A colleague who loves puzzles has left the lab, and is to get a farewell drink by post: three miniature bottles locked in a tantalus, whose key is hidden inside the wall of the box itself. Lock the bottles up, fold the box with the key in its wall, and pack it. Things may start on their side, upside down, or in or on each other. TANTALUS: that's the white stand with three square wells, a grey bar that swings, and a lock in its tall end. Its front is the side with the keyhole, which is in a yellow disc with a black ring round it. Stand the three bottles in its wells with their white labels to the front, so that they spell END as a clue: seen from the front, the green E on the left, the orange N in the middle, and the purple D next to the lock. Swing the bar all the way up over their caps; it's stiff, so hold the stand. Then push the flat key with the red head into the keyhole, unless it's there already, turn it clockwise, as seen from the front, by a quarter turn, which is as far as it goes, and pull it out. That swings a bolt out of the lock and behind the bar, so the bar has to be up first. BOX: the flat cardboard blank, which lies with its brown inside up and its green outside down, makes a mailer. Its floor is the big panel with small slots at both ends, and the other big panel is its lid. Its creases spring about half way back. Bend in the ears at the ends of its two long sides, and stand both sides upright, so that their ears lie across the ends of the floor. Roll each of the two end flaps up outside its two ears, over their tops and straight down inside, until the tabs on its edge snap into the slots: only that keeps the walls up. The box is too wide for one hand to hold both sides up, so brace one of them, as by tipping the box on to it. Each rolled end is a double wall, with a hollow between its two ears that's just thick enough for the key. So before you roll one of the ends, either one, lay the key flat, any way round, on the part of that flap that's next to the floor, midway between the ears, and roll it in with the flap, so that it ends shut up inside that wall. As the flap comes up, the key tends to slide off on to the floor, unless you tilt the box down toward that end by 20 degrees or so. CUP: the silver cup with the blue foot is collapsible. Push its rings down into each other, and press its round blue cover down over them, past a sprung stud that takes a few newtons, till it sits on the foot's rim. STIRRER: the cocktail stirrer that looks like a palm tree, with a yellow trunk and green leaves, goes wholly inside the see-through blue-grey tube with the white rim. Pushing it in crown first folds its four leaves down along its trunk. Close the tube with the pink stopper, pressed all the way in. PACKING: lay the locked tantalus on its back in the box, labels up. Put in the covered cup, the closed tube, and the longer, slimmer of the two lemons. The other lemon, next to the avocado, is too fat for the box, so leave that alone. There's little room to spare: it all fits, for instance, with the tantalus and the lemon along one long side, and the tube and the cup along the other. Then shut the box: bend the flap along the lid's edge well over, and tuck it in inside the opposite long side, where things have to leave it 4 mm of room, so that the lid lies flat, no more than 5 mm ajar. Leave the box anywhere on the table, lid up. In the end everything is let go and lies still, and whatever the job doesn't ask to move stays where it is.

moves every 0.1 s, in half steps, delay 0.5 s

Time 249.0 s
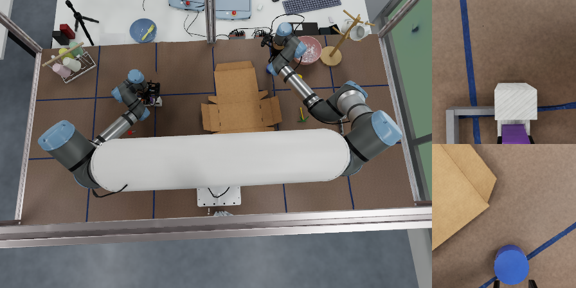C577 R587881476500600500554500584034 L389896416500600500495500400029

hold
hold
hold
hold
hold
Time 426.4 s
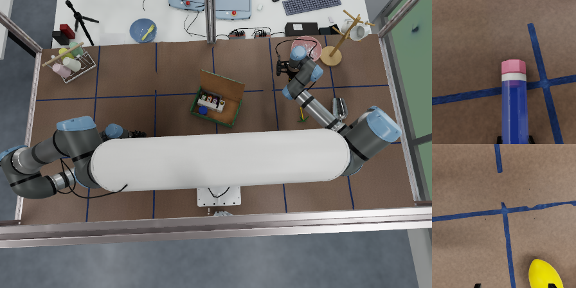C577 R614877441512599502503498600072 L382906343526596497488500401030

R505514510500492500500
R502508506
R498504504
R498502504
R498502502
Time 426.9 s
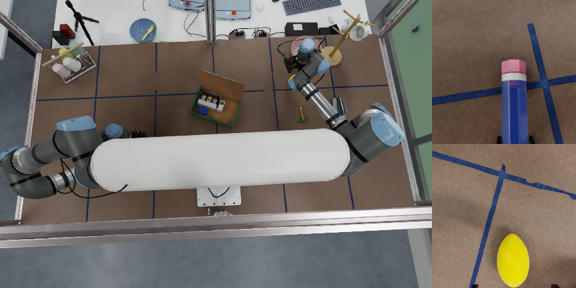C577 R625879453513599504469500595077 L382906343526596497488500401030

R496502502
R496500502
hold
hold
hold
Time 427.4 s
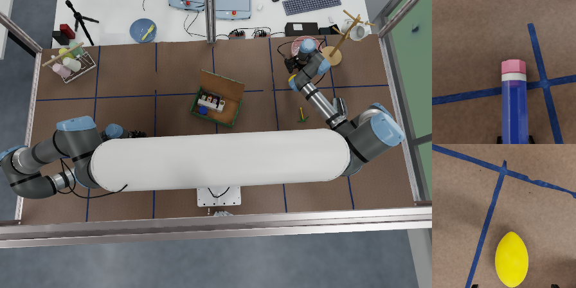C577 R626880454513599504467500594077 L382906343526596497488500401030

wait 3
R504522500
R506542500
R510576503500498500500
R514602505500496500500
R514606505
R514604505
R512586505
R510572503
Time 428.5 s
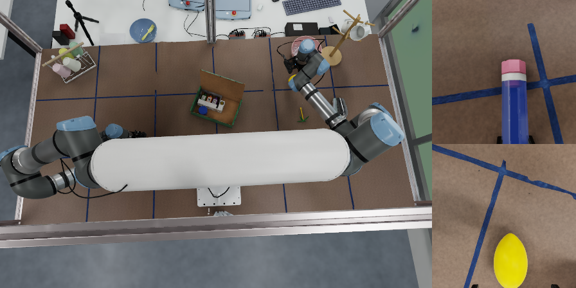C577 R626882455513599504466500594077 L382906343526596497488500401030

R506548502
R504530502
R502516502500500500460
R500508500500500500460
R500504500500500500460
